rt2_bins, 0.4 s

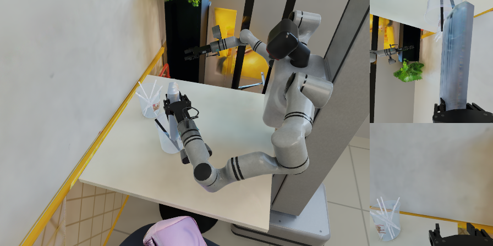R 510 -326 199, 92 26 -30, 27 -96 -1, 64. L 390 270 399, 55 -84 3, 84 55 -7, 37. Camera 166 910 963, 20 -67 -71, -96 -28 0

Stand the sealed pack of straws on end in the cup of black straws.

0 128 128 128 128 128 128 0 137 97 127 126 129 119 176
